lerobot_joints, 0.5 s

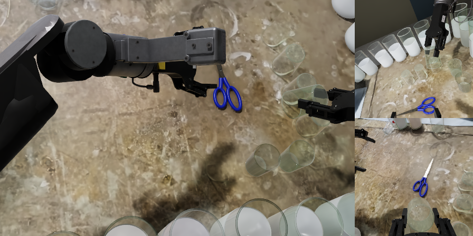R joints 0 105 -39 -88 93 6 41, 402 -438 178, 54 50 -68, 42 -86 -29, 45. L joints -49 0 55 -68 0 16 -47, 474 -250 203, 15 -85 -50, -92 6 -38, 70. Camera 142 2 864, 33 -25 -91, -17 -96 21
{"right_j1.pos": -0.5, "right_j2.pos": 105.0, "right_j3.pos": -38.9, "right_j4.pos": -88.5, "right_j5.pos": 93.1, "right_j6.pos": 6.3, "right_j7.pos": 41.4, "right_grip.pos": 64, "left_j1.pos": -48.9, "left_j2.pos": -0.4, "left_j3.pos": 55.2, "left_j4.pos": -67.5, "left_j5.pos": 0.3, "left_j6.pos": 16.2, "left_j7.pos": -46.6, "left_grip.pos": 100}

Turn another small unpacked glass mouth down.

{"right_j1.pos": -15.1, "right_j2.pos": 99.5, "right_j3.pos": -24.7, "right_j4.pos": -72.3, "right_j5.pos": 56.6, "right_j6.pos": -4.8, "right_j7.pos": 55.4, "right_grip.pos": 0, "left_j1.pos": -50.7, "left_j2.pos": 0.8, "left_j3.pos": 58.1, "left_j4.pos": -67.6, "left_j5.pos": -3.5, "left_j6.pos": 16.3, "left_j7.pos": -44.5, "left_grip.pos": 100}
